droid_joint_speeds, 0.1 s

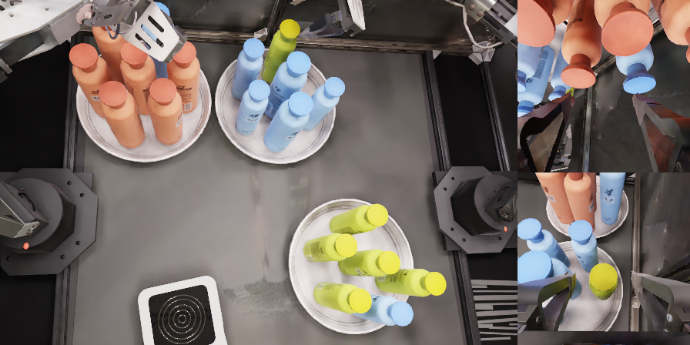R joints -47 22 -19 38 64 -62, 338 -17 224, -7 69 -72, 99 11 1, 65. L joints 44 -23 24 4 52 -2, 274 230 260, 40 -40 -83, 71 70 1, 65. Camera -109 192 846, 23 -18 -96, -5 -98 17

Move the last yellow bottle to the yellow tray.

[0.01, 0.05, 0.01, 0.02, -0.06, -0.04, 0.00, 0.00, 0.00, 0.00, 0.00, 0.00, 0.00, 0.01]
